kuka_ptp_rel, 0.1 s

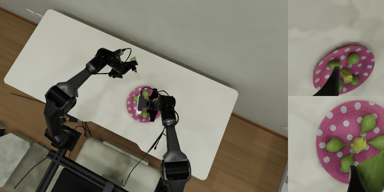R joints 32 121 -97 18 66 -87, 346 -22 173, -9 29 -95, 93 36 2, 35. L joints -9 122 -101 -19 63 -47, 454 161 173, 11 -34 -93, 68 -66 32, 82. Camera 234 -54 1097, 16 8 -98, 46 -89 0

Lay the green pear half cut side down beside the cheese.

R: PTP_REL {A1 1.21, A2 2.92, A3 -2.59, A4 -4.10, A5 0.03, A6 -4.34}
R: GRIP(28.8)
L: PTP_REL {A1 -0.44, A2 3.59, A3 -3.71, A4 4.21, A5 -0.38, A6 3.04}
L: GRIP(81.8)
